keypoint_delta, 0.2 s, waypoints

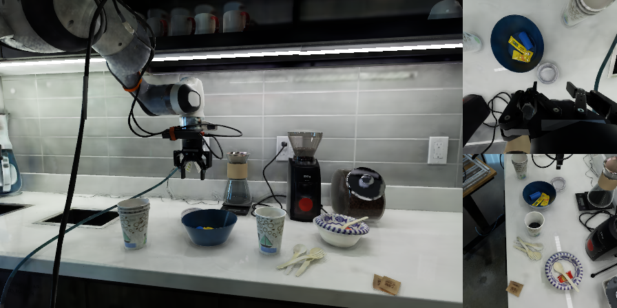R -139 176 838, 0 100 0, -95 1 30, 74. Camera 347, 0 10 99, 100 0 0

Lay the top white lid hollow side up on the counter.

R503515508462500531534499475
